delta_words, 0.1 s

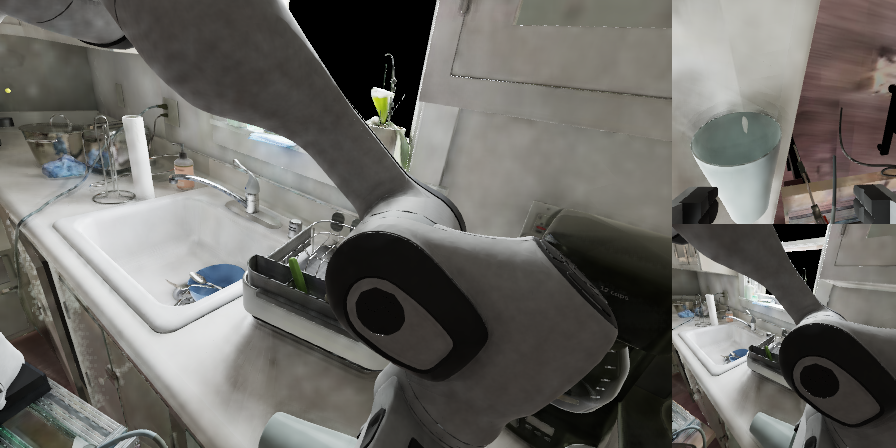R 59 363 192, -37 92 7, -46 -12 -88, 78. Camera 496, 5 43 90, 99 -12 0

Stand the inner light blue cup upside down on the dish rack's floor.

R left 30 up 3 away 27 tipnear 4 ccw 1 tipright 8 open 1
